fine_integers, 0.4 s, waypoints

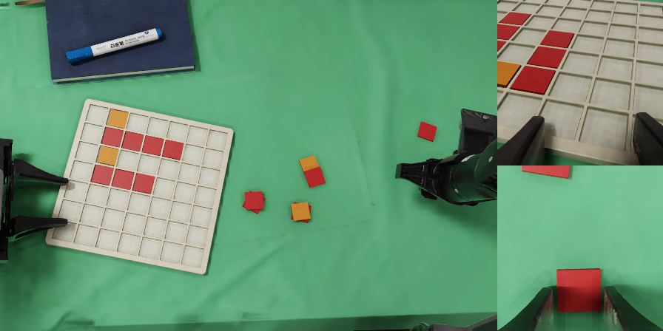R 252 -393 13, 21 -4 -98, -19 -98 -1, 29. L 228 147 16, 3 -94 -35, -100 -4 2, 50. Camera 2 -6 865, 31 -12 -94, -4 -99 11
25155,-39304,1339,30937,-2973,3404,2934,22809,14718,1583,15046,-14273,10328,4996

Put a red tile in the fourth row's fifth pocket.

25155,-39304,1339,30840,-2944,3663,3931,22833,15893,-1015,15924,-15063,9553,5038
